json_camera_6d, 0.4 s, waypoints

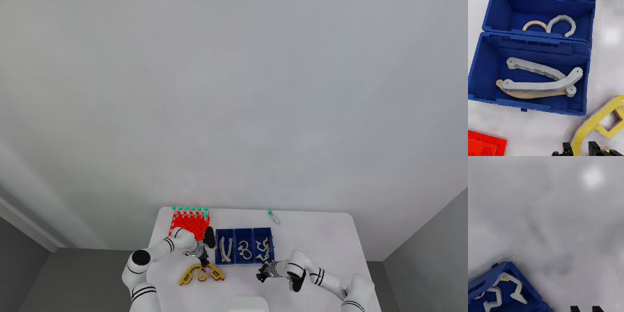R 120 543 1143, -32 48 82, -52 63 -58, 19. L -135 512 1220, 22 60 77, 21 74 -64, 25. Camera 1317, -2 -68 -73
{"right": {"position": [0.120, 0.543, 1.143], "rotation": [0.792, 0.609, -0.042, -0.517, 0.634, -0.576], "gripper": 0.019}, "left": {"position": [-0.135, 0.512, 1.220], "rotation": [0.953, -0.301, -0.032, 0.213, 0.740, -0.638], "gripper": 0.025}}

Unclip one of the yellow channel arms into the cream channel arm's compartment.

{"right": {"position": [0.122, 0.556, 1.132], "rotation": [0.802, 0.597, -0.019, -0.494, 0.645, -0.583], "gripper": 0.020}, "left": {"position": [-0.135, 0.522, 1.227], "rotation": [0.943, 0.064, -0.326, -0.272, 0.710, -0.650], "gripper": 0.026}}
